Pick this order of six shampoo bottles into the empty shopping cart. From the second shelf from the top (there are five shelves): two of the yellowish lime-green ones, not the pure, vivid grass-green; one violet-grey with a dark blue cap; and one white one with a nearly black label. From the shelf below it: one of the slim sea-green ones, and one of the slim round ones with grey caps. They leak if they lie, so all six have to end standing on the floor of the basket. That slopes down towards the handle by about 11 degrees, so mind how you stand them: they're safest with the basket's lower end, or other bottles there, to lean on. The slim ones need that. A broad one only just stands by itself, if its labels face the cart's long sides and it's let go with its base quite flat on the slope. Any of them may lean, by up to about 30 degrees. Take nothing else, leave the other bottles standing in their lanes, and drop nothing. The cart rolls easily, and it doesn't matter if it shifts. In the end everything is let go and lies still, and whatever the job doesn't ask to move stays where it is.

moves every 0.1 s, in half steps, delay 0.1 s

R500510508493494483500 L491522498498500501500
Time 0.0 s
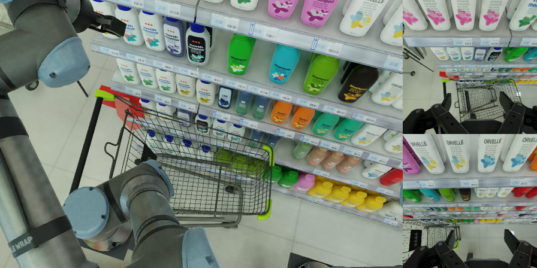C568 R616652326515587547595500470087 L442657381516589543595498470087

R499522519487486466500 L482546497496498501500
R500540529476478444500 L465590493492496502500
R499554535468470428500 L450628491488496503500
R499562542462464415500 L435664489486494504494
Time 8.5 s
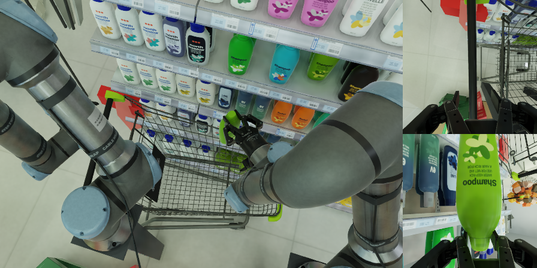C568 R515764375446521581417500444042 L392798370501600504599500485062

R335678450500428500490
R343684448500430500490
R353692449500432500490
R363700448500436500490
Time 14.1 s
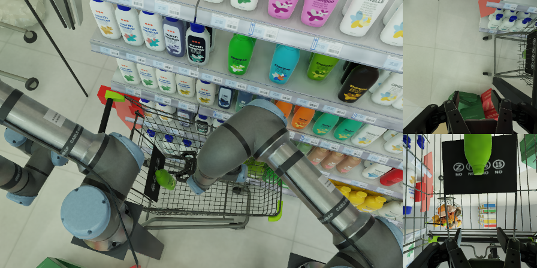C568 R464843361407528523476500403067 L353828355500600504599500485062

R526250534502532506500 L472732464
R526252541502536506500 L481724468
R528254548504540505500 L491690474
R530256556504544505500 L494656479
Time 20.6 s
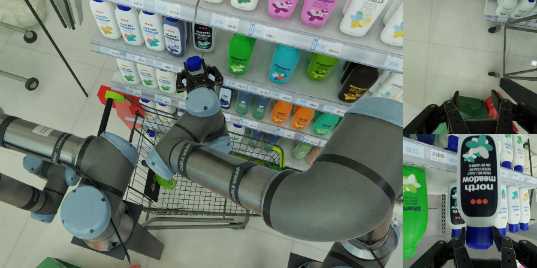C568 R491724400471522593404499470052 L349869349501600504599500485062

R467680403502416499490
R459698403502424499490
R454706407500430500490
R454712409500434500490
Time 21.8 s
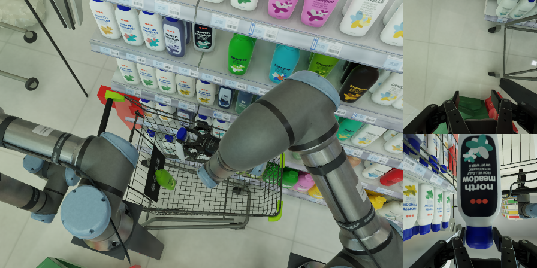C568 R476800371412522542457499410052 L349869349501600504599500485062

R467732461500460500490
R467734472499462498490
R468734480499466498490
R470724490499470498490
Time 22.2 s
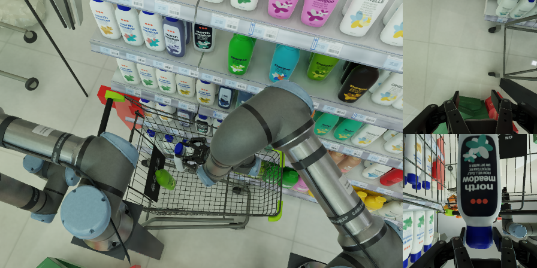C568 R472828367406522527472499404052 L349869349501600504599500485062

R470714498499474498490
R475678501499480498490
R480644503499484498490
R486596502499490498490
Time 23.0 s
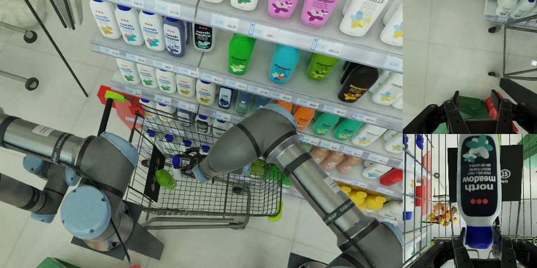C568 R467859367404523515485499401052 L349869349501600504599500485062

hold
hold
hold
hold
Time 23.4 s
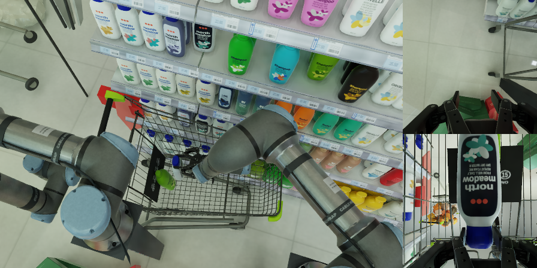C568 R467860367404523515485499401052 L349869349501600504599500485062

hold
R495514514501504498490
R490528530501508496490
R480556557500514494490
R472578580502520491490
R460602588501522487490
R450618590500524485490
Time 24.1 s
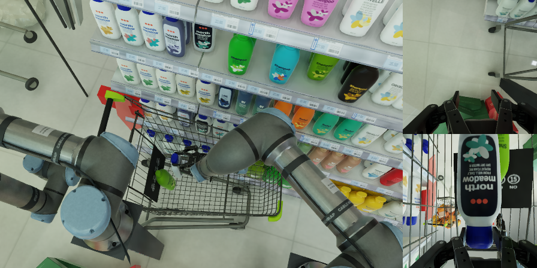C568 R465867374406526521479500402052 L349869349501600504599500485062

R439628573500518484490
R432632556499514482490
R433618535499508482490
R437602519499504482490
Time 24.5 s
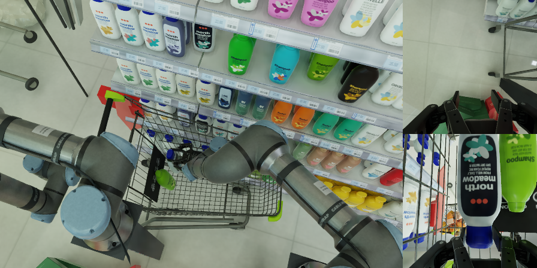C568 R456884383410534528471502404052 L349869349501600504599500485062

R445582511497502482490
R454566504498502484490
R468544503499500488519
R478528502500500492519
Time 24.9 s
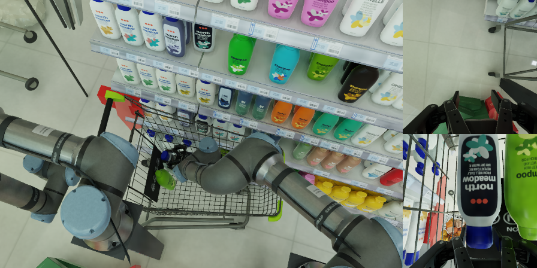C568 R451892384412539528471503404052 L349869349501600504599500485062

R488514501501500496519
R494506500499500498519
R496504499500500500518
R499504498
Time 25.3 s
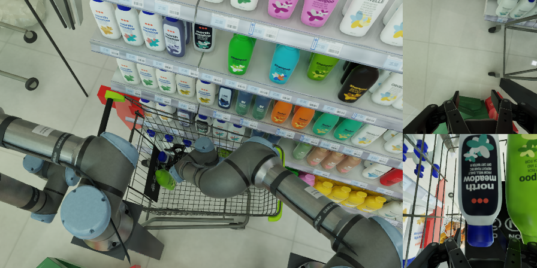C568 R449893385413541528471503404071 L349869349501600504599500485062

hold
hold
hold
hold
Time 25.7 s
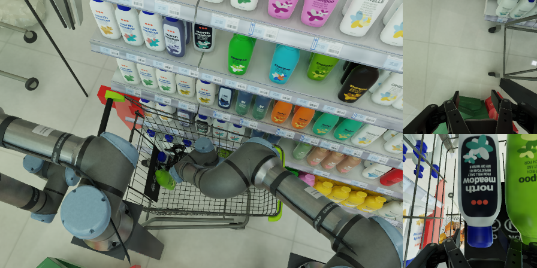C568 R449894384413541528471503404071 L349869349501600504599500485062

hold
R520484497
R540470495
R559434488
R569398485501500504500
R560352477502500508500
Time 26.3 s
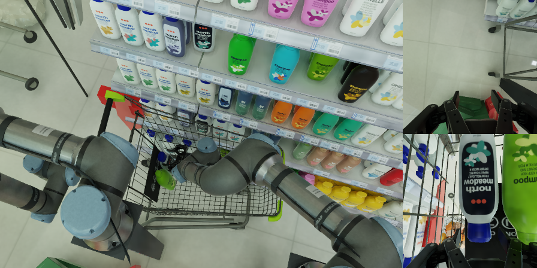C568 R454890383413541528471503404071 L349869349501600504599500485062

R550316470503500510500
R538288465502500514500
R529270461502500514500
R523262465502502516500
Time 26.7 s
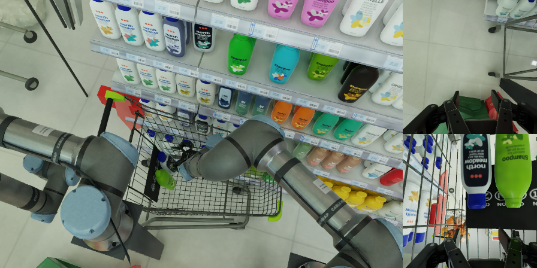C568 R460869379411537528471502404071 L349869349501600504599500485062

R520258468502506516500
R515256477502510514500
R513254486504514514500
R508254498503518512500
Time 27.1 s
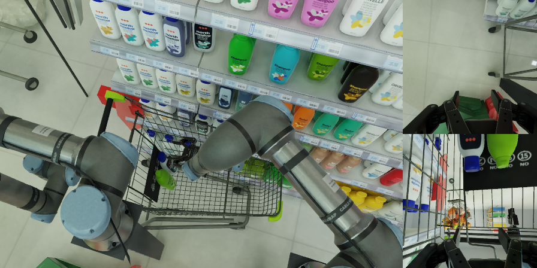C568 R462840376410531531468501405071 L349869349501600504599500485062

R504254507503522512500
R501256520503528512500
R500256529503532510500
R499260542503540510500
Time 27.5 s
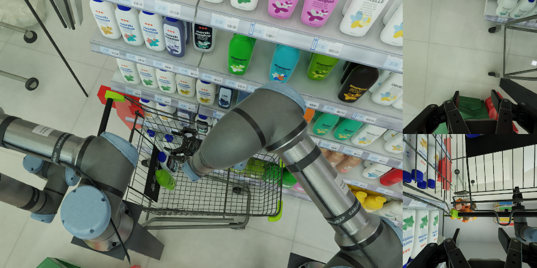C568 R463811377412527540459500409071 L349869349501600504599500485062

R497260551504544507500
R498264561504550505500
R498266569504554505500
R502268574503558503500
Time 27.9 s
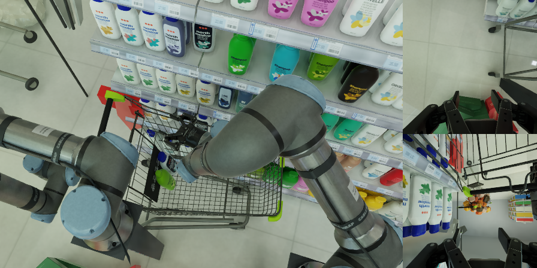C568 R462779385423524559440500420071 L349869349501600504599500485062

R504268576503560503500
R510268574502564501500
R514266573502564501500
R515266579502572501500
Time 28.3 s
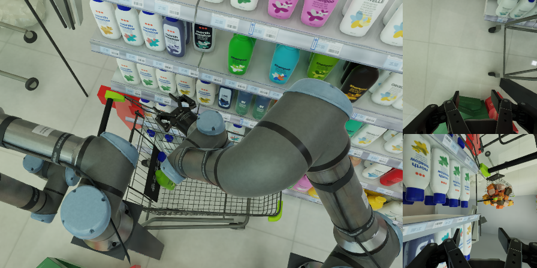C568 R462755394438523575423500436071 L349869349501600504599500485062

R520268582502578501500
R524282589502588501500
R528296594502596501500
R529324590502600501500
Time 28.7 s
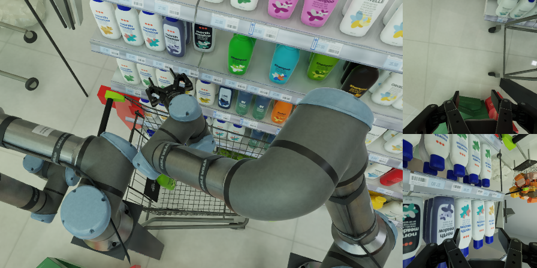C568 R464730405466522591406500465071 L349869349501600504599500485062

R529350583502602501500
R526386565502592499500
R524410551502584499500
R518432535504570499500
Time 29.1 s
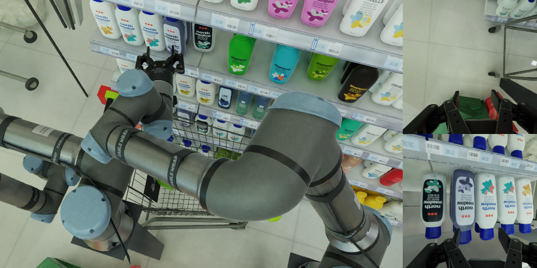C568 R468713415506523597400500506071 L349869349501600504599500485062

R515446525504560499500
R510464514504542499500
R507476509502526499500
R503486503502514499500
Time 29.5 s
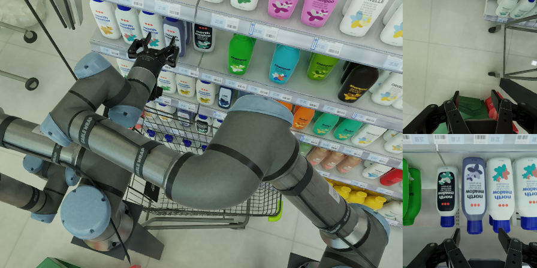C568 R469707418529521593404500529071 L349869349501600504599500485062

R502492501500506500500
R500496500
hold
hold
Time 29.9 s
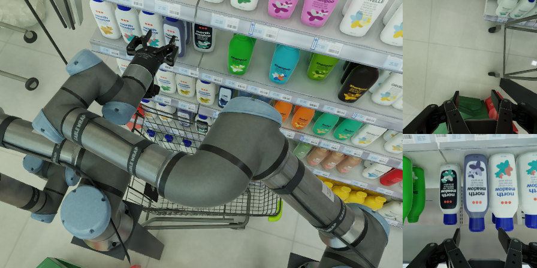C568 R469706418531521593405500531071 L349869349501600504599500485062

hold
hold
hold
R507500519
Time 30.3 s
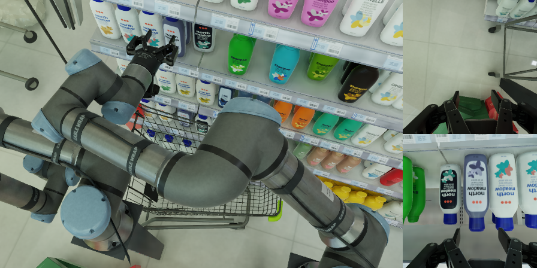C568 R469706418531521593405500531071 L349869349501600504599500485062

R513502538
R523502568
R532502595
R538502608
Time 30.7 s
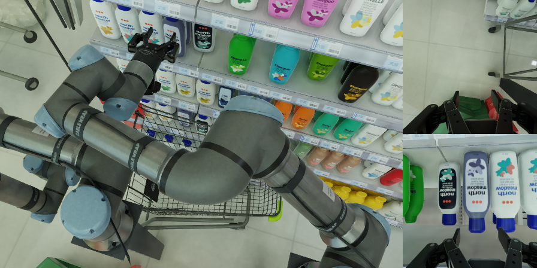C568 R471707423530521593405500531071 L349869349501600504599500485062

R540502616
R536502600501500498500
R530502585
R520502559501500498460
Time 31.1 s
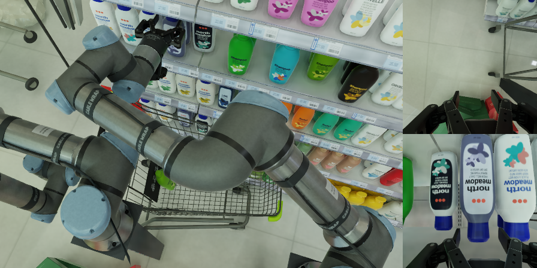C568 R475707436531521593405500531071 L349869349501600504599500485062

R514500536502500499460
R508500521500500500460
R505500511
R502500506500500500460
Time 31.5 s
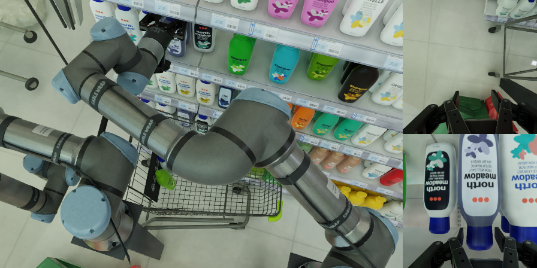C568 R477707440531521593405501531049 L349869349501600504599500485062

R503500503500500500460
R502500501500500500460
R502500501500500500460
hold
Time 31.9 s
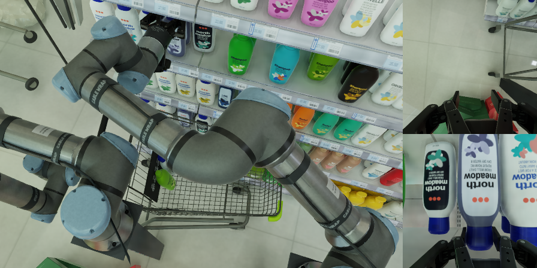C568 R477707441531521593405501531048 L349869349501600504599500485062

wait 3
R499494498
R499486498
R491482474
R484478448
R467480401
R454480361
R452488347501494502490
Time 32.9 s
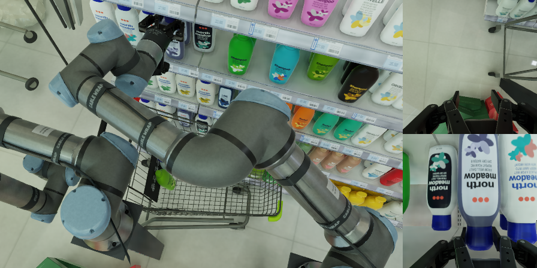C568 R474706431530521593405501531048 L349869349501600504599500485062

R453494345501490502490
R468504376502478501490
R483512407502468501490
R499524436502452501490
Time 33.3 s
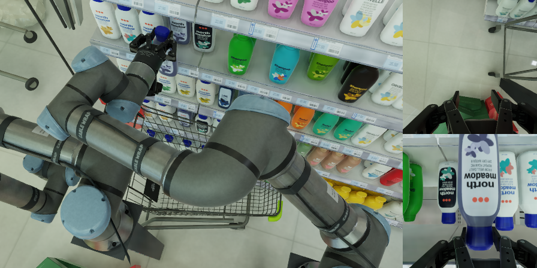C568 R469706417525521594403501526048 L349869349501600504599500485062

R510532454501440502490
R516550454501422502490
R523564448502410501490
R522592430502402501490
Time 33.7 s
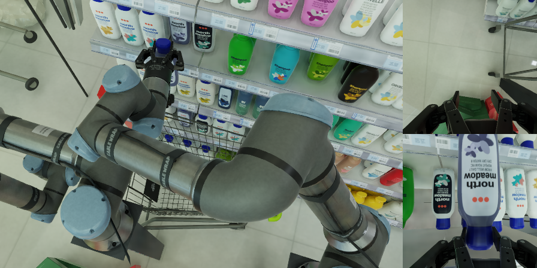C568 R471712411499522597400500499048 L349869349501600504599500485062

R519616412504398501490
R515646394504402501490
R509670383504406501490
R506688380502416501490
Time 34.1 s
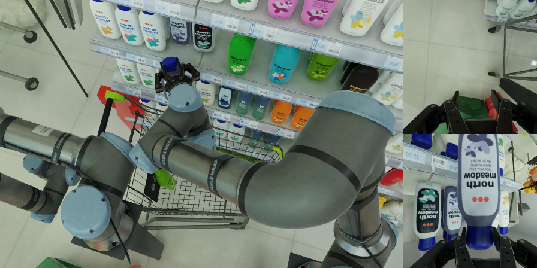C568 R473729402459522589409500458048 L349869349501600504599500485062

R502702379502424501490
R502714379500430500490
R502716379500434500490
R503720383500438500490
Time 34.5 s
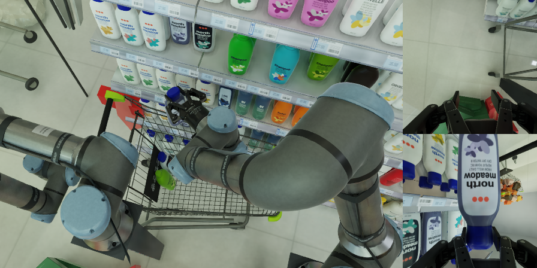C568 R473754388433521571427500432048 L349869349501600504599500485062

R502722387500440500490
R502724394500444500490
R501728398500446500490
R497730407500448500490
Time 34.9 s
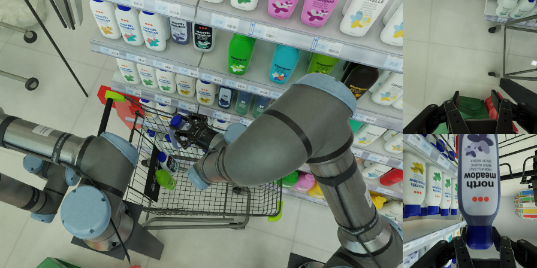C568 R473781375418522553446500416048 L349869349501600504599500485062

R496732416500450500490
R492736425500454500490
R488740435500458500490
R483742445500462500490
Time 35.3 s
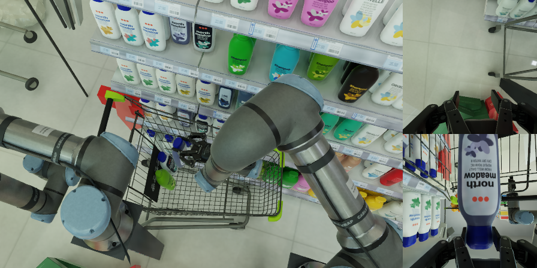C568 R472809365409522535464500407048 L349869349501600504599500485062

R479744454500464500490
R476734465499468498490
R474726474499472498490
R477690484499478498490
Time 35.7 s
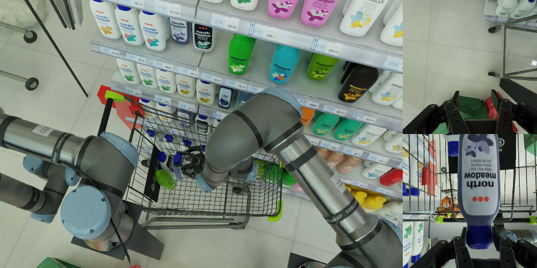C568 R469841360405523520479500402048 L349869349501600504599500485062

R478656489499482498490
R484604494499488498490
R489564497500492500490
R493534498
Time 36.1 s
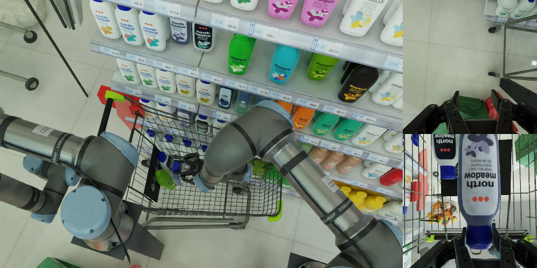C568 R467855359404523515485500401048 L349869349501600504599500485062

R496516499
R498506501
hold
hold
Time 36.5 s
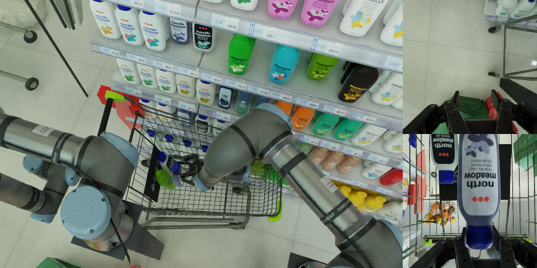C568 R467857359404523514486500401048 L349869349501600504599500485062

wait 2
R489512482499496498490
R478526465499490496490
R461550434498480494490
R445568407498472492490
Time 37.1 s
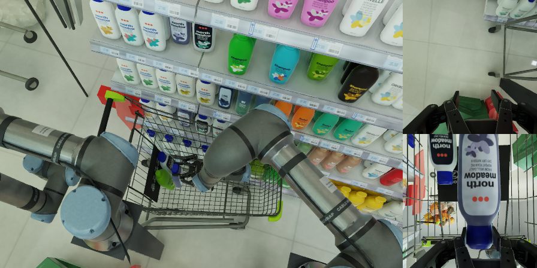C568 R465859356404524511488500401048 L349869349501600504599500485062

R434592396497468488490
R424608390496466486490
R418624413496472485490
R412634437495478483490
